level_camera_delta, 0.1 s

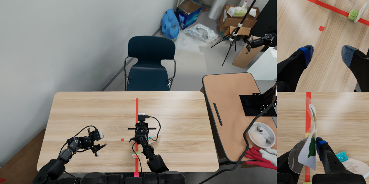R 27 1073 356, 4 76 64, 100 -5 0, 2. L -205 1063 244, 63 73 26, 40 -1 -92, 45. Camera 1253, 0 88 48, 100 0 0

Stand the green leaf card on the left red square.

R469502488500489499499 L500500500500500500501
